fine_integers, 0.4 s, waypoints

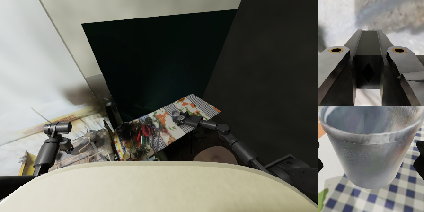R 649 -137 26, 56 72 -41, 79 -61 0, 76. L 418 675 -109, 0 27 -96, -1 -96 -27, 0. Base. Camera 115 -1 719, 68 0 -73, 0 -100 0
64871,-13722,2627,-20637,-10119,-13408,7601,41826,67482,-10943,-28725,192,26,0,0,0,0

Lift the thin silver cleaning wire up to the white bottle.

60514,-17146,5938,-20742,-9890,-13267,7714,41718,68334,-13415,-28674,194,55,0,1,1,-9
